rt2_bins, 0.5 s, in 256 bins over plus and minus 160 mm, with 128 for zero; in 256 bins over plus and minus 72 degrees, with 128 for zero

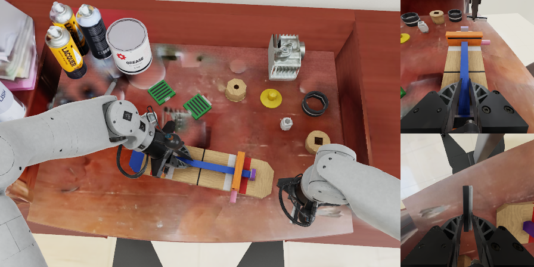R 310 -252 36, 1 0 -100, 27 96 1, 17. L 397 32 44, -10 -65 -75, -99 15 0, 18. Camera 103 -12 972, 38 2 -93, 6 -100 0

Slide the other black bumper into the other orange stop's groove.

0 132 222 168 123 107 205 255 128 128 128 128 128 128 255
